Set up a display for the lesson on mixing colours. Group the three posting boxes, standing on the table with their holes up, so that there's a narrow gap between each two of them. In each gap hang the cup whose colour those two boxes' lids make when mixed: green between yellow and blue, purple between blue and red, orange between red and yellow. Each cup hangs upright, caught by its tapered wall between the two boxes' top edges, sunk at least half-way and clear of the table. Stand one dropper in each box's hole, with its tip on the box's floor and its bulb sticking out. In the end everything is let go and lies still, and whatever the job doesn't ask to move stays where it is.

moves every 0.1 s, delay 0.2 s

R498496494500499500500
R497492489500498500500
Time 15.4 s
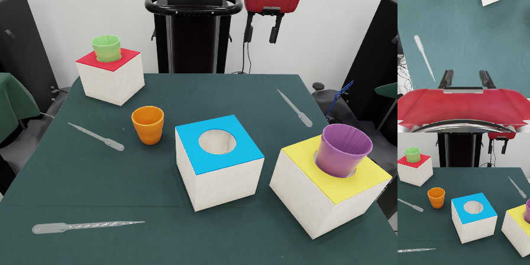C542 R537560393498600499600501499042e538404438

R491500469500494500500
R486509452500491500500
R483521442500491499500
R481528441500490499500
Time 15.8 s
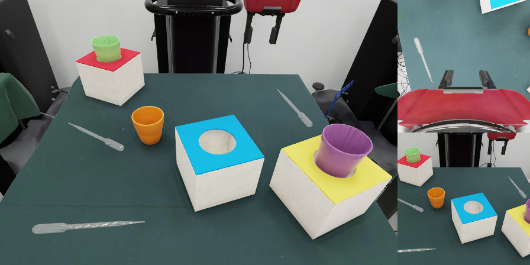C542 R535559385498600500600502507042e536406435

R480534442500490499500
R481536443501491499500
R483537449501492499500
R484538452500493500500
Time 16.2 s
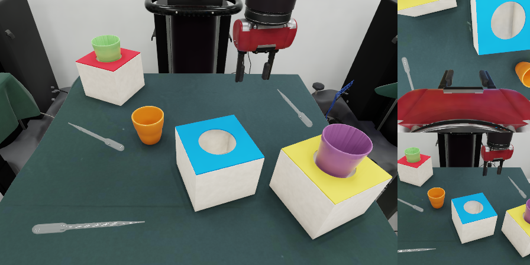C542 R528569362499600499597501523042e528420419

R489531470501495500500
R494523483
R497512494
R499505498
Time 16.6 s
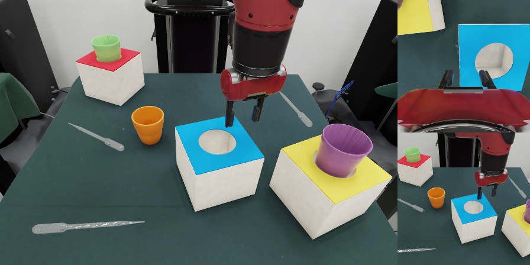C542 R523581346500600500595500531042e522434407

hold
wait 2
R499504499
R498509498
R498514498
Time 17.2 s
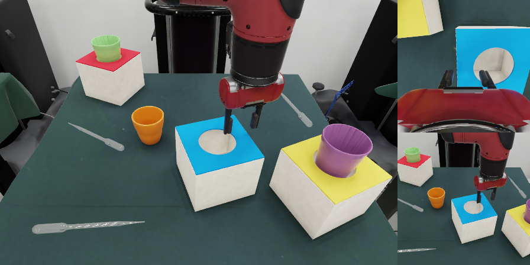C542 R523584345500600500595500531042e522438405

R499517499
R500516500
R500513500
R500507500499500500460
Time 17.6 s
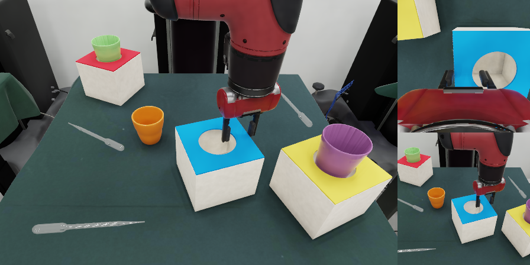C542 R522589344500600500595500532042e521441403

R500503500499500500460
R500501501500500500469
R500501500500500500469
R500501500500500500469
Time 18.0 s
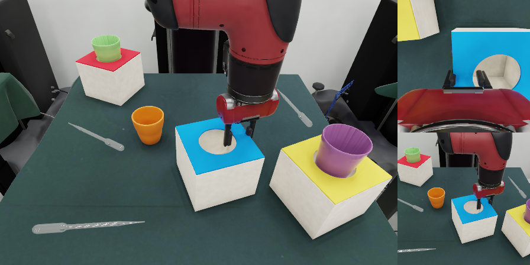C542 R522591344500600500595500532032e521442402

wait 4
R501494502
R501487504
R507483522500497500490
R513481535499495500490
R516488547500495500490
R518495549500494500490
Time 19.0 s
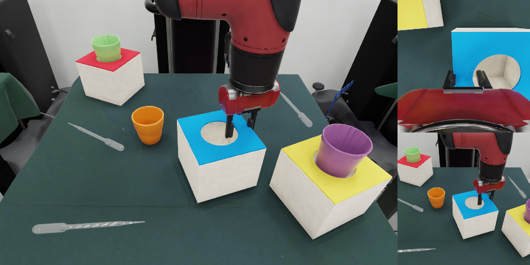C542 R523588350500600500594500534032e521438405

R514501537501495500490
R510504522
R506502506
R503499502
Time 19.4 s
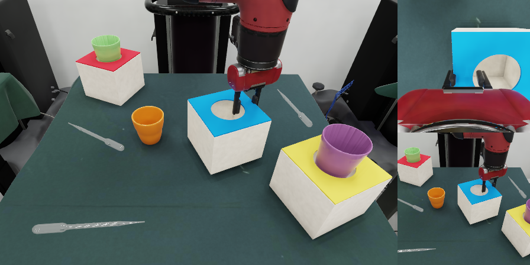C542 R529588367500600501592500540032e524431409

R501498500
R501498499
R501497499
R501497498
R501498498
hold
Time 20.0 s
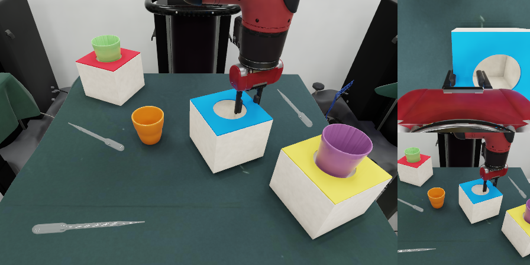C542 R530589368500600501591500541032e524431409

hold
hold
hold
hold
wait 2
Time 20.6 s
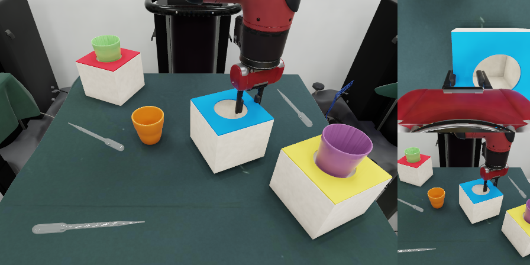C542 R530588368500600500591500541032e524431409

R499504500
R499507500
R499509500
R499509501
R499505501
R499503501
R499501500
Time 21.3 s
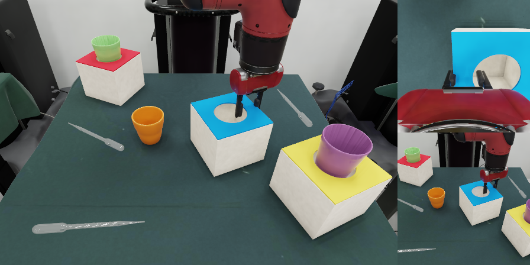C542 R530591367500600500591500540032e524433408

R499501501
R499501501
R499501501
R499501501
hold
R499501501500499500514
R499501501500499500511
R500501500500500500509
R500500501
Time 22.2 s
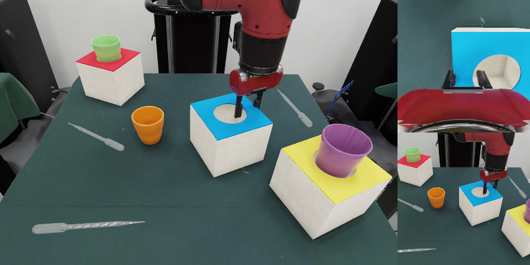C542 R530591367500600500591500541037e524433408

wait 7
R500491500
R500482500
R498468500
R496459501
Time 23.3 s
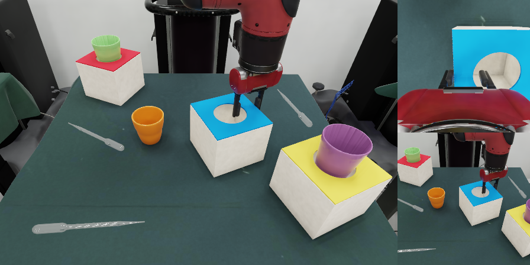C542 R530589368500600500591500541041e524431409

R477461513498502501487
R460467525498504502487
R445475538499506503493
R439480540498506504500
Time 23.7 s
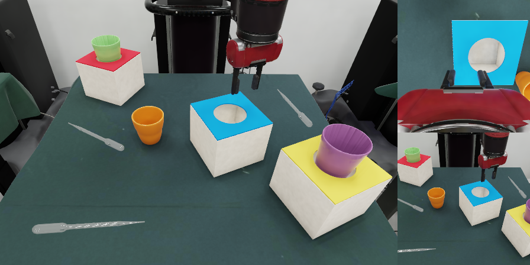C542 R525576372499600500592501540033e522420417

R437485543499506504500
R437488543499507504500
R437490543499507504500
R437492544499507504500
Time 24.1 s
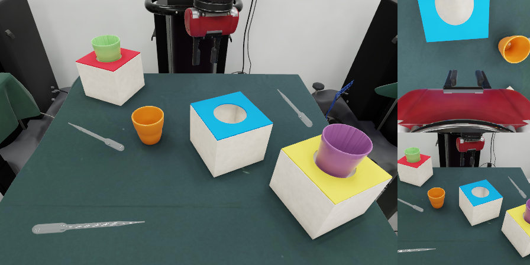C542 R503569388494600498594506534030e512409425

R437494544499507504500
R436496545499507504500
R436499545499507504500
R436500546500508503500
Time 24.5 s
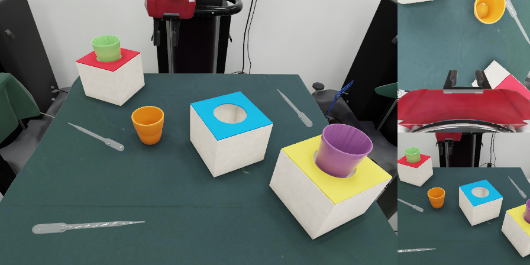C542 R480567406488599496596512527030e499404430

R440504545500508503500
R442508542500508503500
R460512531501505502500
R476514520500504501500
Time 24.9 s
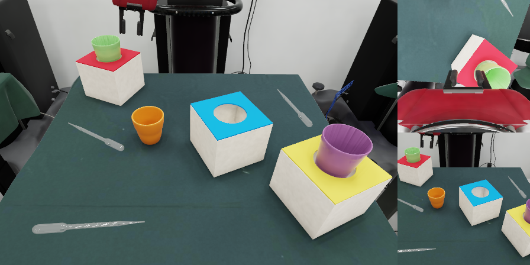C542 R457568422483598496597518519030e483403433

R490509508
R496504504
hold
hold
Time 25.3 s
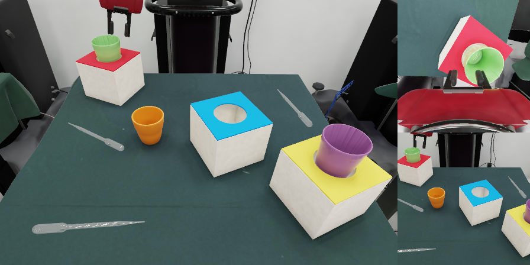C542 R449572429482598497597519515030e473406432

hold
R498505500
R498510500
R498515500
R498517500
R499515500
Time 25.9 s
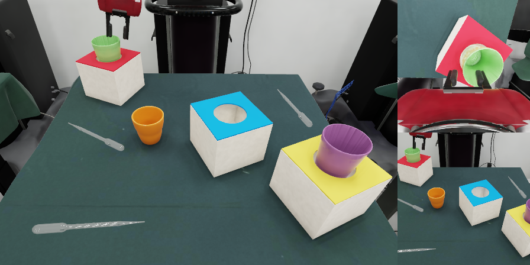C542 R447574429481598496597519514030e472408429

R500513500
R500508500501499500471
R501503500501499500471
R501500500500499500486
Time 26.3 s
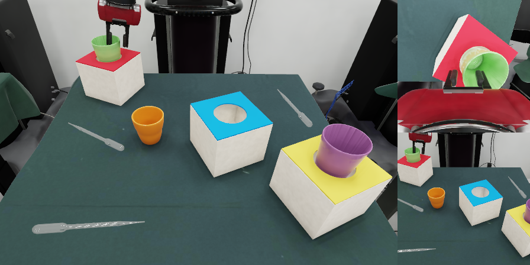C542 R446579429481598496597519515023e469413425

hold
hold
hold
hold
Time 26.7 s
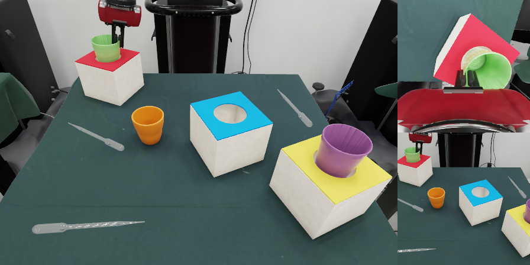C542 R447580429481598497597519515003e469414425

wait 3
R500497500
R500494500
R500490500
R500486500
R500473499
R500461499
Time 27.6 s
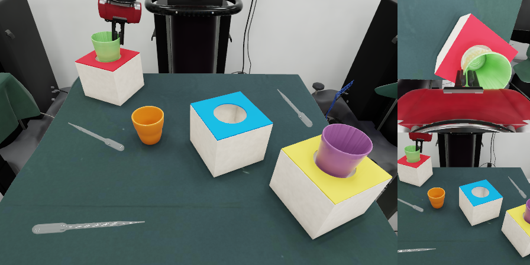C542 R447577429481598497597519516003e470410428

R506461491
R511466484499500501498
R530476471499497500498
R546482459499496500498
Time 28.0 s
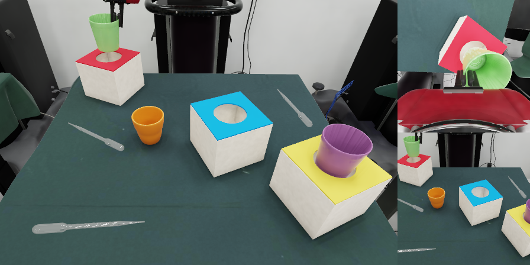C542 R449564429482598498597518516003e478400438

R556489453499494499498
R559493451499493499498
R560496453500494499498
R561498453500493499498
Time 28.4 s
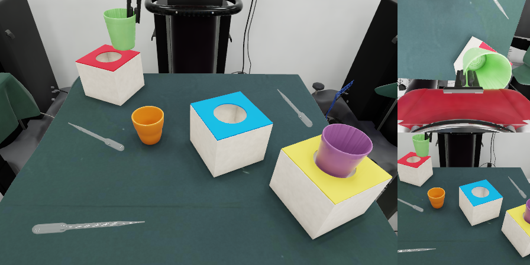C542 R465558415483598497597517519003e496397440

R561500453499493499498
R561502454500494499498
R562503455500494499498
R562504454500493499498
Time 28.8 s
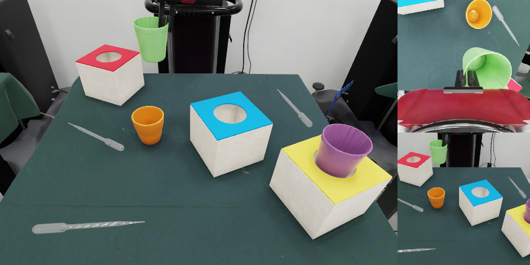C542 R486557397484599496596516524003e512400437

R562505456500493499498
R562506455500494499498
R562507457500495499498
R562508456500495499498
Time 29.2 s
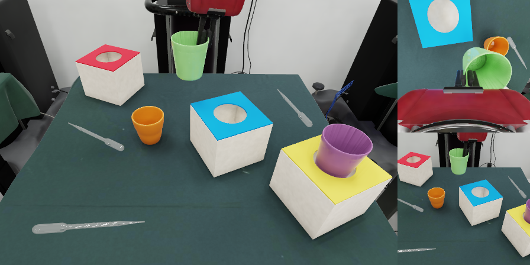C542 R508558379486599496594515530003e525406432

R561510457500494498498
R562512457500495498498
R557515461500496499498
R554517463500495499498
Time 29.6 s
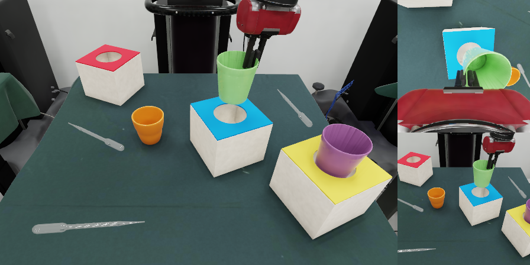C542 R529561362487599495592514536003e536415425

R538517476501496499498
R524516486
R510510496
R504504499
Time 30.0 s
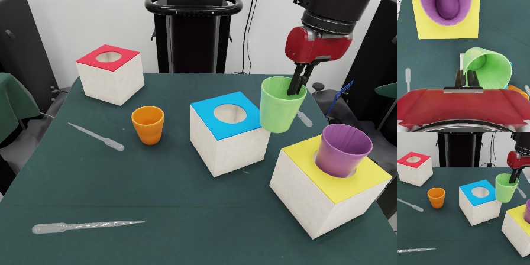C542 R546566349489599495591512540003e544425419

R502501500
hold
hold
hold
hold
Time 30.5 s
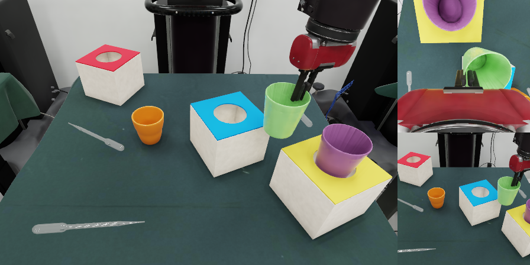C542 R547568349489599495591512541003e545428418

hold
R500508500
R500516499
R500527500
R500533500
R500527502
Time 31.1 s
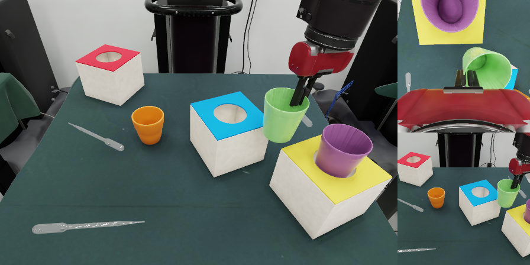C542 R547572348489599495591512540003e545430416

R501518502
R501511500
R500510500
R500506500
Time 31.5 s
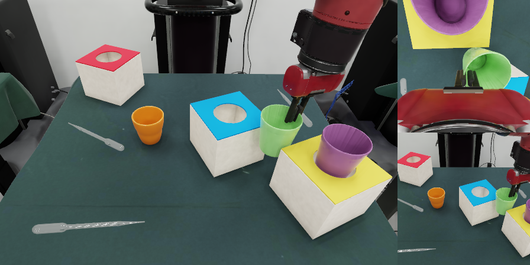C542 R548581348489599495591512540003e545436413

R500503500
hold
hold
hold
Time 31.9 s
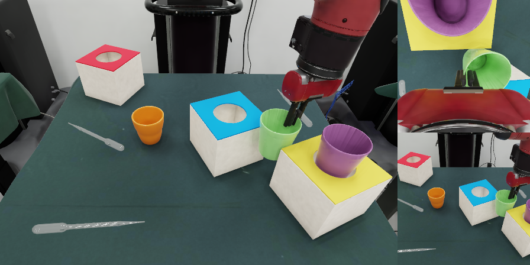C542 R548583348489599495591512540003e545438412

R500500500500500500514
R500500500500500500515
R500500500500500500510
hold
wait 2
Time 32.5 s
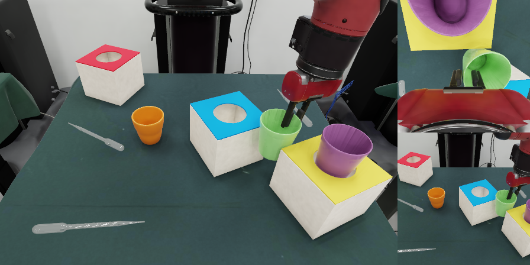C542 R548583348489599495591512540016e545437412

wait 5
R500492500
R500484500
R501469500
R501458501
R509470512503502500517
R518488525507504501517
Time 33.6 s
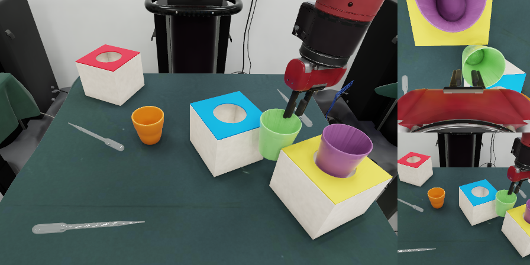C542 R548576349489599496591512541016e546434415

R527513540511505501509
R533528548513505501500
R532539552514505501500
R532543551514505501500
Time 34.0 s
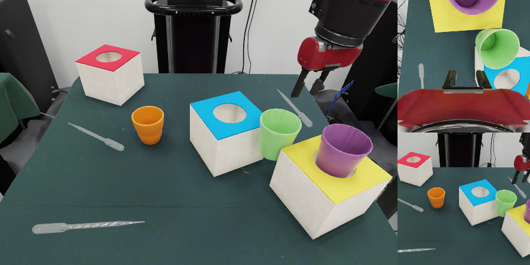C542 R555573359488599507593509535032e550431418

R530546548514505500500
R531548546513505500500
R527547543512506500500
R525545539511505500500
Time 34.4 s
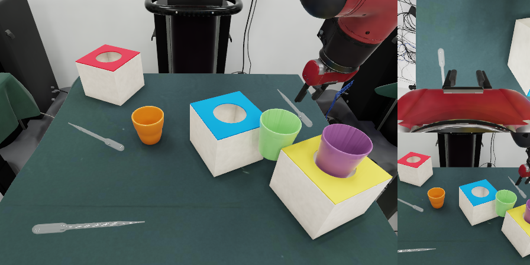C542 R567589378489596527596504528032e557444415

R516534527507503500500
R509525516504501499500
R504512506
R502504501
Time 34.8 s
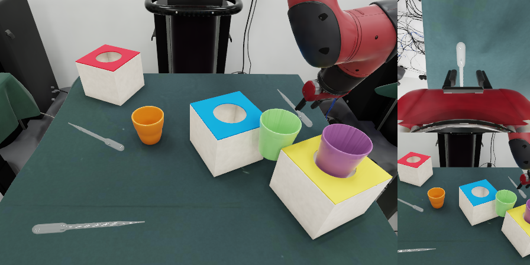C542 R575604391490592539597501523032e561457412

hold
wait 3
R500507499
R500515499
R499520501
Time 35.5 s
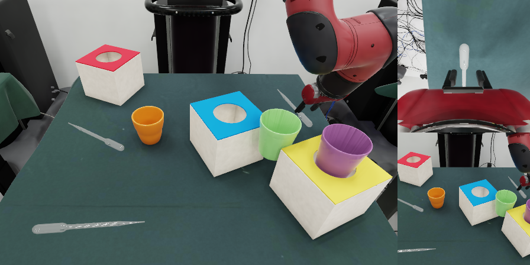C542 R576607392491591540598500522032e561460411

R499520502
R499512502500500501479
R499505502500500501479
R499501501500500500489
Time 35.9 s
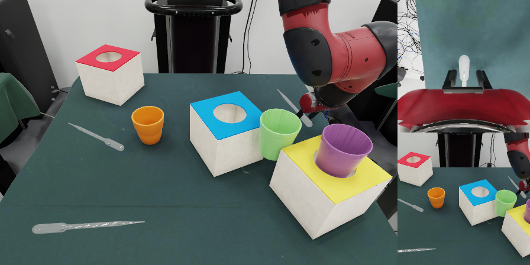C542 R576613391492591540598500522028e561465410

hold
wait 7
R500491500500500500495
R500482500500500500495
R498460496498499500495
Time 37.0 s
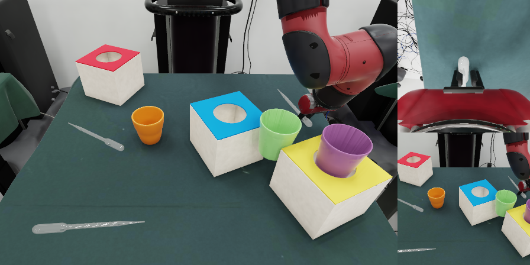C542 R575613392491591540598500522011e561464410

R496443494496499499495
R487433486489499497495
R479431481484499496495
R468432478479498495508
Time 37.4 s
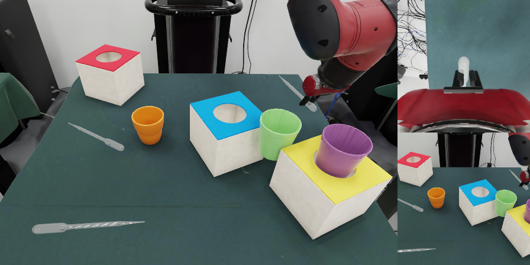C542 R574598391492593535597500523009e560450414

R463435474475497494500
R456438474474497493500
R454441471472497491500
R450445471471498490500
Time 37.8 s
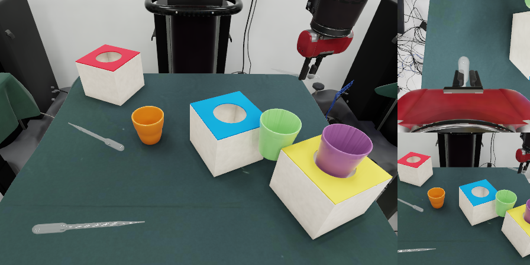C542 R563574382499600504596500529009e548421426

R446448471470499489500
R444456471471499489500
R455473481483500492500
R454476480482500492500
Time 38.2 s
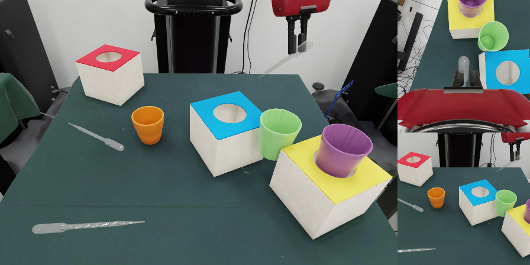C542 R548553370515591461593501536009e522403434

R469481482485500494500
R458486482483499491500
R454481470472497487500
R455498480481499489500
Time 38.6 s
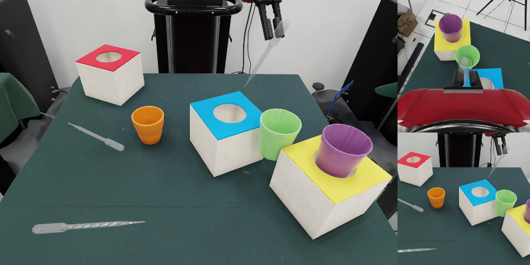C542 R535544362525576439592501539009e494402433

R466513490492502493500
R487509493497501497500
R496505498
hold
